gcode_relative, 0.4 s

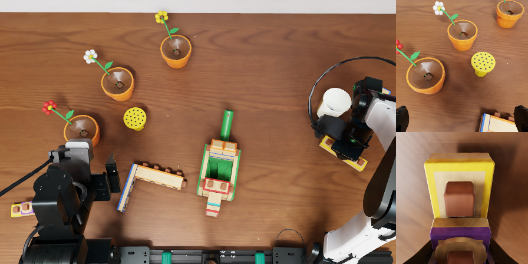R 280 -364 40, -11 -14 -98, 80 -60 -1, 31. L 207 254 227, 83 2 -56, 3 -100 0, 83. Camera 24 31 901, 34 0 -94, 0 -100 0

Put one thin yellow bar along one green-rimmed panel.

T1 G91 G1 X-41.5 Y10.6 Z7.8 A0.7 B1.1 C-30.3 S0.0
T2 G91 G1 X0.0 Y0.0 Z0.0 A0.0 B0.0 C0.0 S83.6
